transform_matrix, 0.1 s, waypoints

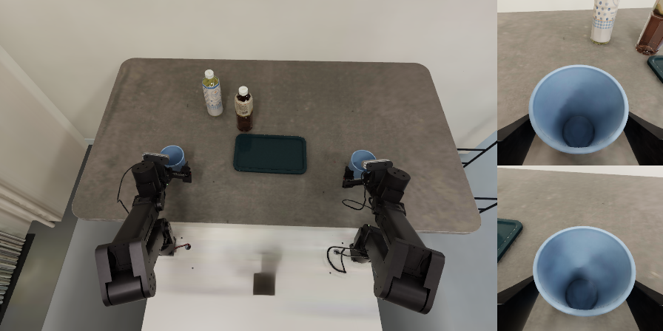R 270 -323 71, 85 11 -52, 13 -99 0, 87. L 270 308 73, 85 -11 -51, -13 -99 0, 88. Camera -188 21 927, 47 3 -88, 4 -100 -2
right matrix: 0.514 0.133 0.847 0.270 0.068 -0.991 0.115 -0.323 0.855 -0.001 -0.519 0.071; gripper: 0.087
left matrix: 0.505 -0.131 0.853 0.270 -0.064 -0.991 -0.114 0.308 0.861 0.002 -0.509 0.073; gripper: 0.088

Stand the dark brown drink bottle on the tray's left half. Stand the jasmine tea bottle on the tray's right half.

right matrix: 0.503 0.142 0.853 0.273 0.071 -0.990 0.123 -0.322 0.862 -0.001 -0.508 0.075; gripper: 0.089
left matrix: 0.496 -0.134 0.858 0.271 -0.070 -0.991 -0.114 0.308 0.865 -0.003 -0.501 0.076; gripper: 0.089
